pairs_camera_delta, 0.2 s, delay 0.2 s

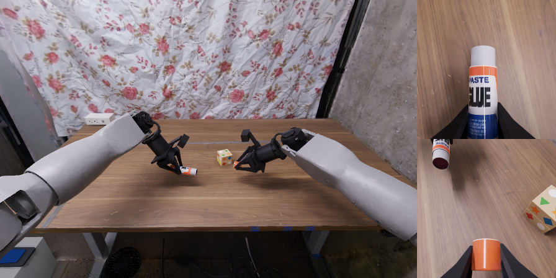R 110 92 741, -74 40 53, 32 -49 81, 26. L -105 109 738, 56 76 32, -19 50 -85, 26. Base. Camera 549, 0 -85 -52

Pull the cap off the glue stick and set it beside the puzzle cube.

R: position x=+30 y=-14 z=+36 rotation rx=+0.3 ry=+4.6 rz=+2.5 grip=-26 | L: position x=-6 y=-7 z=+15 rotation rx=+0.7 ry=-0.3 rz=-0.7 grip=-26 | base forward=+0 left=+0 turn_left=+0.0
